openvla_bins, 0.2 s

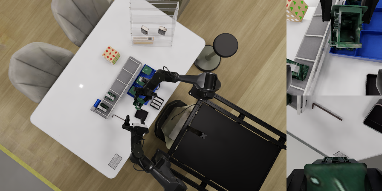R -20 22 999, -51 62 60, 85 24 47, 50. L -49 140 938, -7 -75 66, 86 29 41, 79. Camera 1187, 0 -5 -100

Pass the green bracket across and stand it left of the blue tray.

126 131 127 123 128 131 100 131 128 126 130 126 134 227
